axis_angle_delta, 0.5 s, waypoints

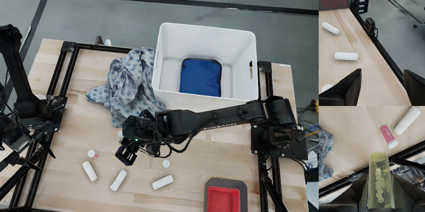R -89 99 172, -3 69 -72, -90 29 32, 23. L -193 306 221, -50 -70 -51, -85 50 15, 44. Camera -230 -25 873, 36 3 -93, 11 -99 2

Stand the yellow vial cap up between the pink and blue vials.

right position: -5.4 0.6 -11.2; rotation: -0.13 -0.87 0.47 22.1; gripper: 1.1
left position: 0.0 0.0 0.0; gripper: 4.4
